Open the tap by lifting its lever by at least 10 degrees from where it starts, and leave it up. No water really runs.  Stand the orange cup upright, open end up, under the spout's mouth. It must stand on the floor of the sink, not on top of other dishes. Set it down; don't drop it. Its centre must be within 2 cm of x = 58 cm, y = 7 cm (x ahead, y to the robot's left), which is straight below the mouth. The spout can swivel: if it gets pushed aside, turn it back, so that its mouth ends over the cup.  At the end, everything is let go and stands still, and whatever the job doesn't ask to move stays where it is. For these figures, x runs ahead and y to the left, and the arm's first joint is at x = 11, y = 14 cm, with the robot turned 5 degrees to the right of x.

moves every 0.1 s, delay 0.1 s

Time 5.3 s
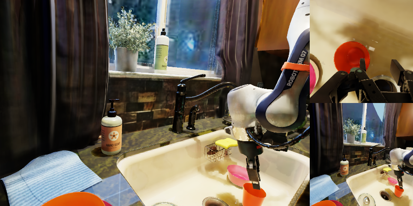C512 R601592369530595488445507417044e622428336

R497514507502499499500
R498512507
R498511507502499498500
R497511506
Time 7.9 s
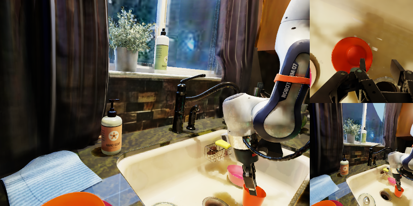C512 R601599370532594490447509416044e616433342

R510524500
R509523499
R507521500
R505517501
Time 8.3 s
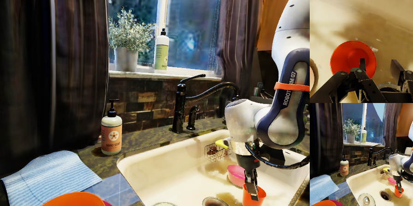C512 R604604370532594490447509416044e614436345

R503514501
R503512501
R503510501
R503510501
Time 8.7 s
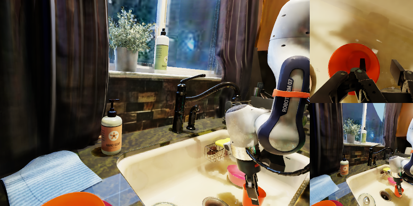C512 R605609370532594490447509416044e611440348

R503510500
R502508500
R501505500
R500503500
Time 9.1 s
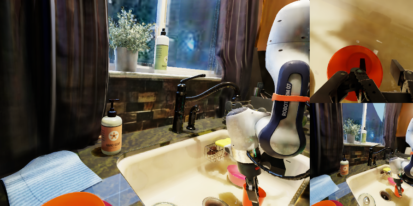C512 R606611370532594490447509416044e610441349

hold
hold
hold
hold
R499499500500499500460
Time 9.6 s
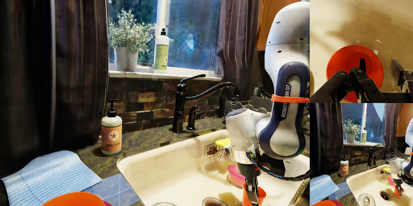C512 R606612370532594490447509416044e610442350

R499500501500499500460
R499500500500500500460
R500501500500500500469
R500500500500500500478
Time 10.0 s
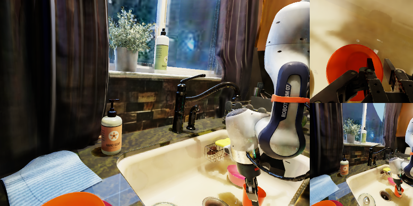C512 R606612371532594490447509415018e610442350

R500499500500500500487
R499491503500498500494
R497482506500497500494
R490474512500491500494
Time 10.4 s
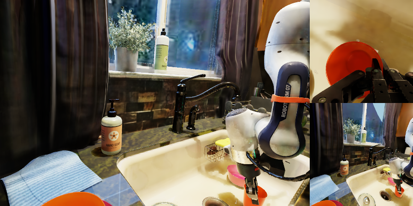C512 R606612371532594490448509415006e610442349

R484466517499486500494
R477470522499480499494
R473477525498477498494
R476485528498475498494
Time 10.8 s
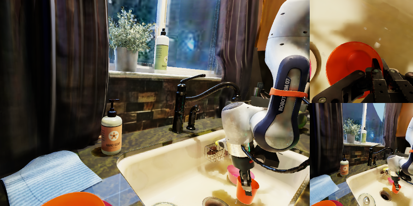C512 R600606377532595495458510410006e611439347

R481491531498474498494
R489495535498473498494
R496498537498474497494
R501500528498481497494
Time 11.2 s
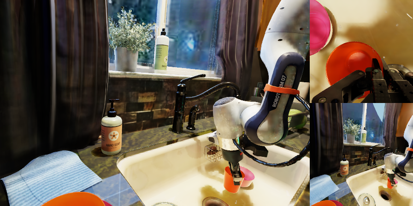C512 R593604387532595505484511402006e610439347

R504507525498485497494
R504511521497487497494
R504514520497488498494
R503514519498489499494
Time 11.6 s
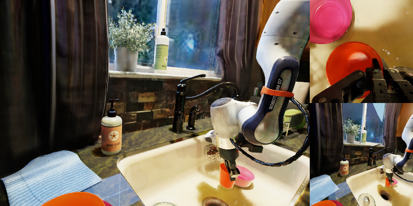C512 R593605393533594509495511401006e609441349

R502511514498492499494
R501510511498494500494
R499509508498495500494
R499509507498496501494
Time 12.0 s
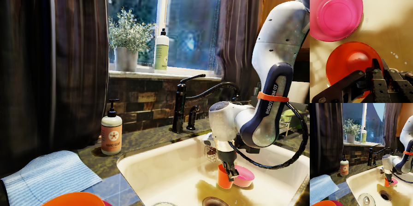C512 R594608396533594510501511401006e608445351

R499510507498496501494
R499510507498496501494
R500510507498496500494
R500507506498496500494
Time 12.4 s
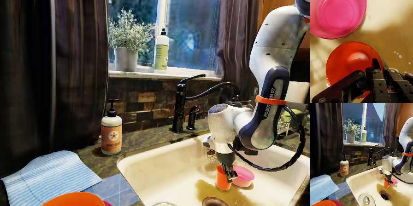C512 R593611397533594511503510401006e606447353

R500504505498497501494
R500502504498497501494
R500502503
R500502502
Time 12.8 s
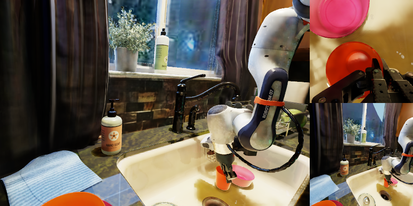C512 R593612398533594511504510401006e606448353

R501502502
R501502502
R501502502
R501502502
R501502502
R501502502
R500502501
R500502500
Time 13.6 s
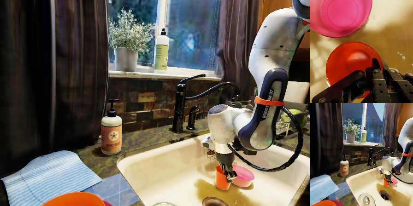C512 R593612399532594511506509401006e607448354

R499502498
R498502497
R498502497
R498502497
R498501497500501500540
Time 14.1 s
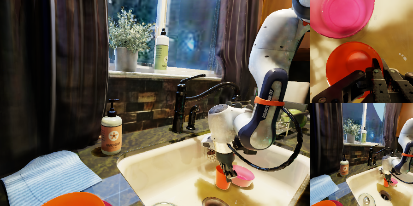C512 R594612399532594511506509401006e607448354

R498499497500501500540
R498490497500501500540
R498480498500501500540
R497460498500501500534
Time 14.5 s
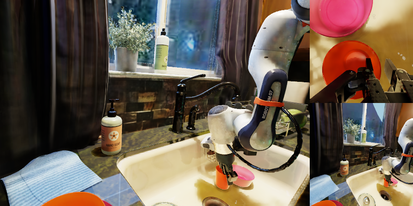C512 R593613398532594510506508401034e607447354

R497441497501501499526
R490427485500503499517
R483420471500504498508
R489436470500503498500
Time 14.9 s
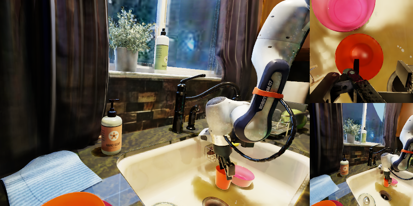C512 R589603399531595509505508400060e611442350

R486440463499503498500
R484443458499505498500
R479437456499506499500
R476429456499506500500
